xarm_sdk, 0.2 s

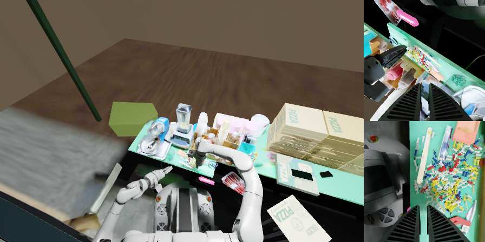R 552 -109 45, 5 3 -100, 94 -33 4, 13. L 483 115 160, 66 -54 -52, 16 78 -61, 15. Camera -47 35 1247, 68 -1 -73, -1 -100 1
right.set_servo_cartesian([552.5, -108.8, 45.3, 177.7, -2.8, 70.9])
right.set_gripper_position(95)
left.set_servo_cartesian([482.9, 114.7, 159.6, -130.5, 37.1, -156.5])
left.set_gripper_position(103)

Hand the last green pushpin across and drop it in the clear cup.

right.set_servo_cartesian([528.9, -145.2, 35.2, 180.3, -0.2, 70.2])
right.set_gripper_position(105)
left.set_servo_cartesian([483.0, 114.7, 159.8, -130.6, 37.1, -156.5])
left.set_gripper_position(105)
